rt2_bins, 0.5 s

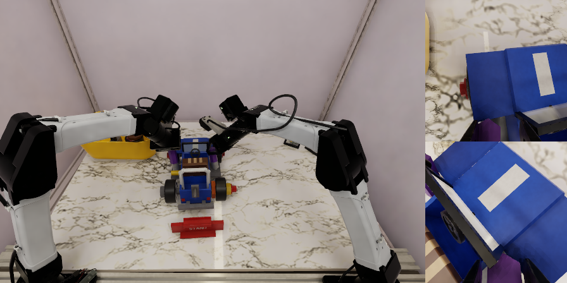R 421 -3 113, 25 56 -79, 79 -59 -16, 37. L 418 139 128, 52 -19 -83, -7 -98 18, 39. Camera -161 -1 647, 76 0 -65, 0 -100 1

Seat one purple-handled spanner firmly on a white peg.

0 127 126 127 127 130 128 153 129 128 128 129 128 128 147
